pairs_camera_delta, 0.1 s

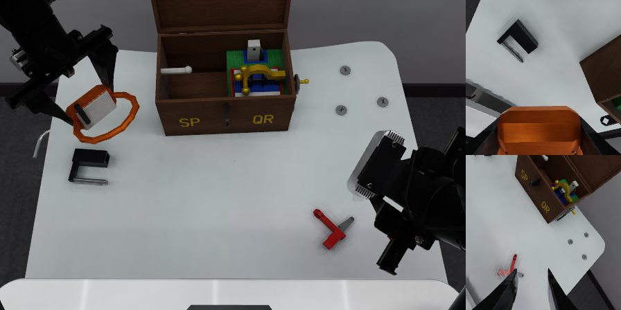R 176 31 492, -40 -25 88, 52 -86 -1, 30. L -218 -77 605, 21 61 77, 66 -67 35, 72. Camera 691, 0 -43 -90

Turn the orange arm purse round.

R: position x=-8 y=+6 z=+1 rotation rx=+1.8 ry=+1.7 rz=-3.3 grip=+1 | L: position x=+16 y=+24 z=-19 rotation rx=-4.3 ry=+1.2 rz=-2.2 grip=-11
